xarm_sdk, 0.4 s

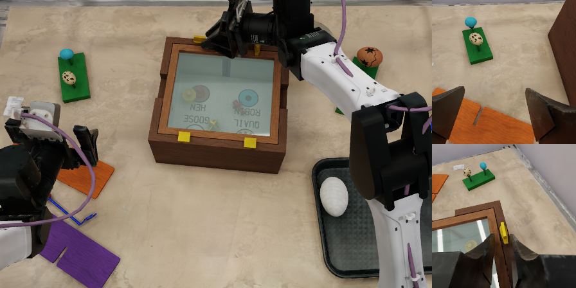R 542 14 145, 30 92 -24, 94 -32 -6, 22. L 362 290 95, 96 -11 -26, -12 -99 0, 90. Camera 0 2 855, 40 0 -92, -1 -100 0
right.set_servo_cartesian([541.8, 14.4, 145.0, -166.4, -75.5, 58.0])
right.set_gripper_position(204)
left.set_servo_cartesian([362.4, 289.9, 94.8, 179.6, -75.0, -6.4])
left.set_gripper_position(850)

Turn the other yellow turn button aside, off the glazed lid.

right.set_servo_cartesian([545.3, -7.4, 186.0, -177.0, -78.0, 47.8])
right.set_gripper_position(208)
left.set_servo_cartesian([362.5, 289.8, 95.1, 179.6, -75.0, -6.4])
